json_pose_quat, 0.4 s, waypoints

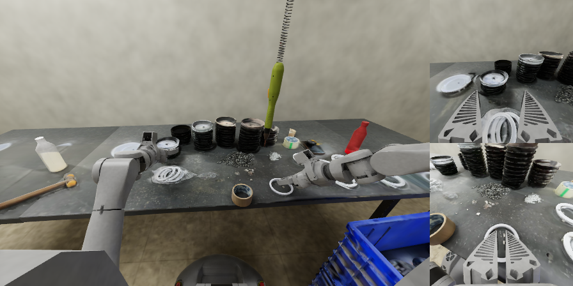R 320 -287 39, 60 29 -74, 45 -89 1, 20. L 436 278 144, 91 0 -42, 0 -100 -1, 118. Base. Camera -233 24 567, 87 0 -50, 0 -100 -1
{"right": {"position": [0.320, -0.287, 0.039], "rotation": [0.078, -0.908, -0.218, -0.349], "gripper": 0.020}, "left": {"position": [0.436, 0.278, 0.144], "rotation": [0.004, -0.843, 0.002, -0.538], "gripper": 0.118}, "base": [0.000, 0.000, 0.000]}

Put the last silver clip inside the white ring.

{"right": {"position": [0.342, -0.193, 0.048], "rotation": [0.080, -0.878, -0.166, -0.442], "gripper": 0.025}, "left": {"gripper": 0.119}}
